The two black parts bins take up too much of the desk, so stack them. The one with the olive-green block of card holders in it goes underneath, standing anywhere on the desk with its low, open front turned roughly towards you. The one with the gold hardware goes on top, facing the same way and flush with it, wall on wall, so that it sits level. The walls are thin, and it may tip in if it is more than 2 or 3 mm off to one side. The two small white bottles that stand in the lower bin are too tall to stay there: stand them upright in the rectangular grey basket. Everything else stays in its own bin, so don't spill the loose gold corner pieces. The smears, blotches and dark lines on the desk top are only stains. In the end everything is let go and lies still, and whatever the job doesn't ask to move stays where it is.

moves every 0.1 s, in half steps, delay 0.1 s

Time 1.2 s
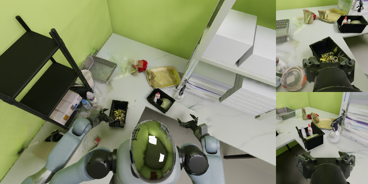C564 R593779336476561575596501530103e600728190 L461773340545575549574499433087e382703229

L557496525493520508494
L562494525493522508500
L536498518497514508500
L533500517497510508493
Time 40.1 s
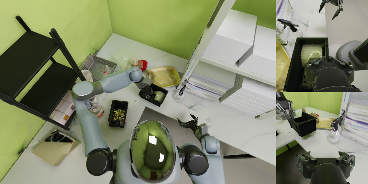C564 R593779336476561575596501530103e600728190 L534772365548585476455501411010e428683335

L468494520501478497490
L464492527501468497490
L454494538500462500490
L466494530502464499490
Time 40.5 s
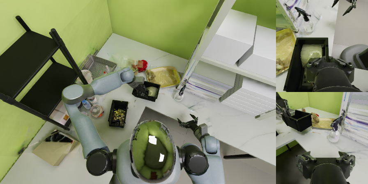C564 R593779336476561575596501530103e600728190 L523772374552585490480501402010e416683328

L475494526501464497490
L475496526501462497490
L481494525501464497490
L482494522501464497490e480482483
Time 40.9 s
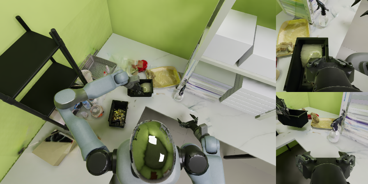C564 R593779336476561575596501530103e600728190 L517772379553585505508501400010e409685323

L486494525502464499490e487474487
L480492528501464502490
L485492528502464499490
L486494527502464499490e495482494
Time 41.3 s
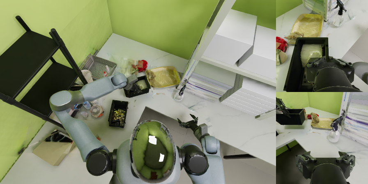C564 R593779336476561575596501530103e600728190 L513772385550585518533501406010e406684321

L488496526502464499490e502472499
L486490531504464500490
L486492529503462501490
L486494527502462499490e510482506
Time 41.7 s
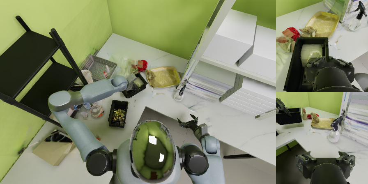C564 R593779336476561575596501530103e600728190 L510772390542585532559501419010e405682320

L486494529502464499490e516470510
L480490537503464501490
L478490537503464501490
L479492535502462499490e522474514
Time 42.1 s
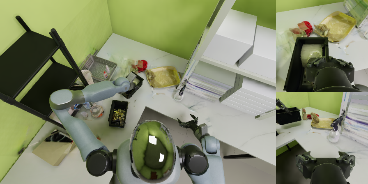C564 R593779336476561575596501530103e600728190 L505772397530585543581501442010e408679322

L477494536504462498490e525470514
L468490543505462502490
L465492542503462501490
L470492539502462499490
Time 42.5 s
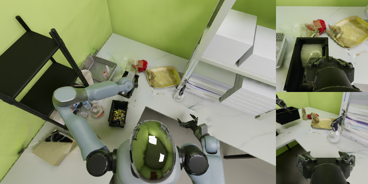C564 R593779336476561575596501530103e600728190 L499772403517585550594501467010e413677325

L467492541502460499490
L466492539503460501490
L469520533503468501490
L478542527502476499490
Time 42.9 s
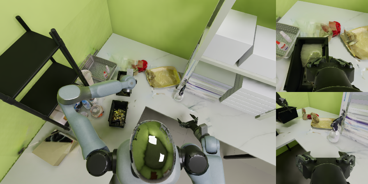C564 R593779336476561575596501530103e600728190 L494773410503584554600501493010e416679328

L478544515500482500490
L487532511501492502490
L495528509
L496526506
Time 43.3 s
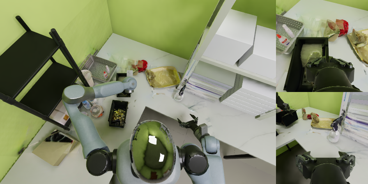C564 R593779336476561575596501530103e600728190 L491782411498585553600502500010e419683330

L496520506
L497514508
L499510507
L496508506
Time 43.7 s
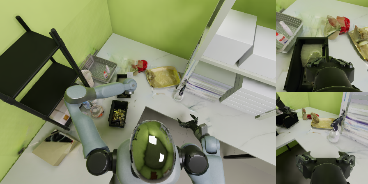C564 R593779336476561575596501530103e600728190 L491787411498585553600502500010e420686331

L498508505
L498508505
L499508507
L497504508
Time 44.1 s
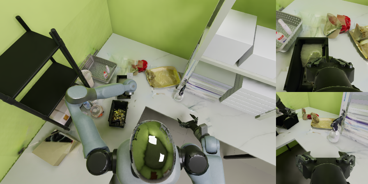C564 R593779336476561575596501530103e600728190 L491789411498585553600502500010e420687331

L498500505
L497500504
L497500504
L497500504
L497500504
L497500504
hold
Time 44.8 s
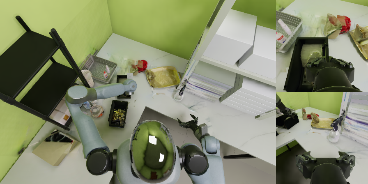C564 R593779336476561575596501530103e600728190 L491789411498584554600502500010e421687331

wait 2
L500500500500498500529
L500500500500498500529
L501500497500500500523
L501500497499500498507
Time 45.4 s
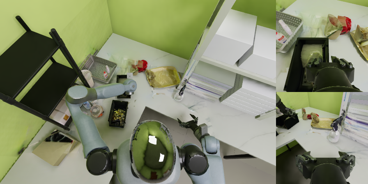C564 R593779336476561575596501530103e600728190 L491789412498584554600502501034e421687331

hold
L503500496
L504500496
L504500496
L503500496
L503500496
hold
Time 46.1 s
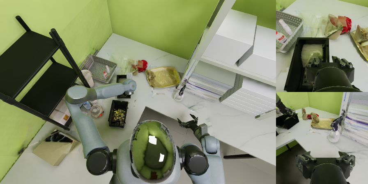C564 R593779336476561575596501530103e600728190 L490789412498584554600501501038e419686331

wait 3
L501462479
L500424460
L493428450500504500500
L482458442
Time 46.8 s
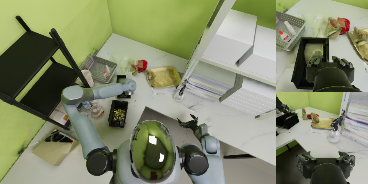C564 R593779336476561575596501530103e600728190 L490778405499584554600501501038e415682327

L476480443496504502500
L474490444496504500500
L466498441494504501500
L463504438494504501500
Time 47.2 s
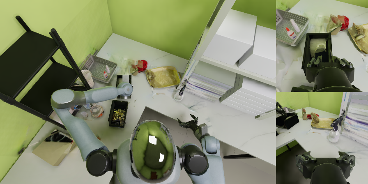C564 R593779336476561575596501530103e600728190 L484776395500586551600501499038e407679322

L466502441496504500500
L464502440495506503500
L466502441494506501500
L467502443496504500500
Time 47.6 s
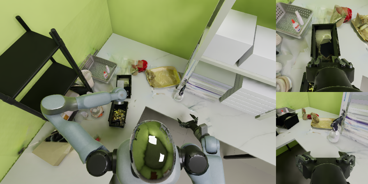C564 R593779336476561575596501530103e600728190 L476777381501589546600501496038e397678311

L464502440496504500500
L466502441494506501500
L467502443496504500500
L466502441496504500500
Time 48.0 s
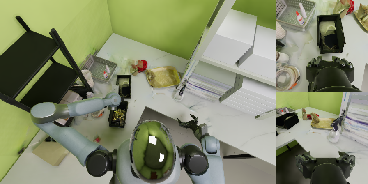C564 R593779336476561575596501530103e600728190 L468778369502590543600501493038e389678300

L465504439494504501500
L467502443496504502500
L467502443496506502500
L471502445496504500500
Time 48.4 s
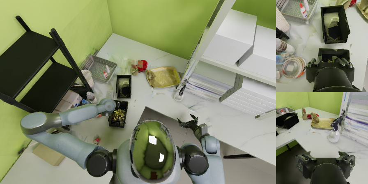C564 R593779336476561575596501530103e600728190 L460779356502592539599502490038e383680289

L481500467
L485500474498502501500
L482500473496504502500
L483500475
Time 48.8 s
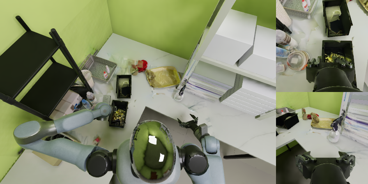C564 R593779336476561575596501530103e600728190 L457779350503593537599502489038e379681280

L488500481
L492500484497502499500
L491500487
L491500491
